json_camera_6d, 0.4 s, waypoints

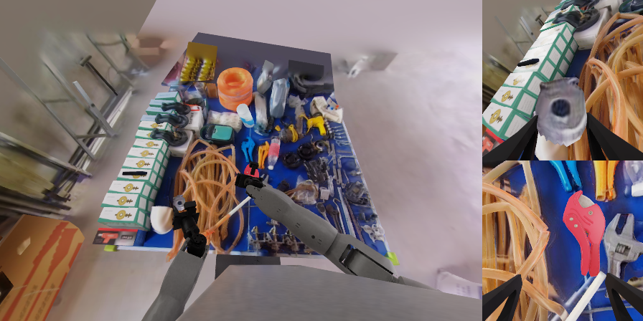R 34 105 889, -10 -6 99, 97 23 11, 88. L -276 213 748, -54 -49 68, 79 -3 61, 49. Base. Head 0 60. Camera 997, 0 -50 -87
{"right": {"position": [0.034, 0.105, 0.889], "rotation": [0.237, -0.971, -0.032, 0.967, 0.232, 0.108], "gripper": 0.088}, "left": {"position": [-0.276, 0.213, 0.748], "rotation": [0.280, -0.870, -0.406, 0.794, -0.027, 0.607], "gripper": 0.049}, "base": [0.000, 0.000, 0.000], "head": [0.000, 1.055]}

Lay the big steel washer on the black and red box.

{"right": {"position": [0.050, 0.138, 0.980], "rotation": [0.159, -0.987, -0.005, 0.984, 0.159, -0.075], "gripper": 0.089}, "left": {"position": [-0.371, 0.252, 0.739], "rotation": [-0.011, -0.853, -0.522, 0.757, -0.348, 0.553], "gripper": 0.007}, "base": [0.000, 0.000, 0.000], "head": [0.000, 1.055]}
